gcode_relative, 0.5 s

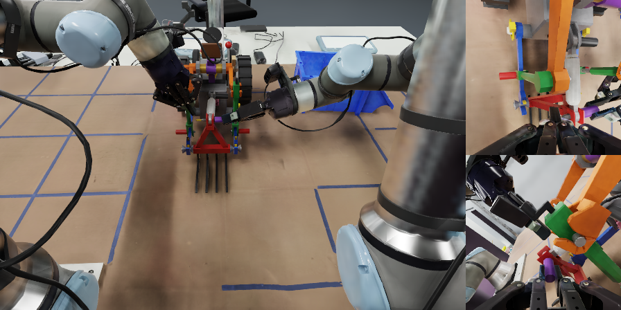R 420 -20 152, -16 97 -19, 71 -1 -70, 15. L 434 65 172, 8 -37 -92, -6 -93 37, 0. Camera -127 -1 562, 71 -5 -70, -5 -100 1

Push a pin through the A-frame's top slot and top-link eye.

T1 G91 G1 X0.0 Y0.0 Z0.0 A0.0 B0.0 C0.0 S0.3
T2 G91 G1 X-1.8 Y-0.6 Z-3.2 A0.0 B-0.1 C-0.1 S0.2
